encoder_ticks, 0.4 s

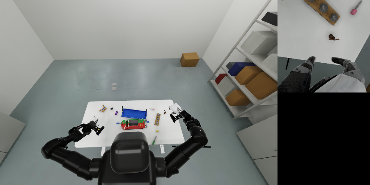R joints 121 -51 -78 79 -66 -24 20, 473 -407 188, 20 7 -98, 92 32 21, 31, tips 0 123 194, 0 173 211, -15 121 160, -37 126 155, -59 132 151. L joints -75 67 8 -105 98 -29 18, 363 355 75, -15 24 -96, 92 -33 -23, 30, tips 6 104 200, 7 168 213, 18 115 159, 40 119 155, 62 123 151. Camera -51 -45 1141, 63 -3 -77, -3 -100 2
3423,1468,1155,2950,1300,1772,2275,31,0,123,194,0,173,211,-15,121,160,-37,126,155,-59,132,151,1198,2805,2143,854,3167,1722,2249,30,6,104,200,7,168,213,18,115,159,40,119,155,62,123,151

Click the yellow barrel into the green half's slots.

3423,1468,1155,2950,1300,1772,2275,37,0,124,193,0,173,211,-15,121,160,-37,126,155,-59,132,151,1241,2776,2164,881,3187,1776,2265,34,6,105,200,7,168,213,18,115,159,40,119,155,62,123,151
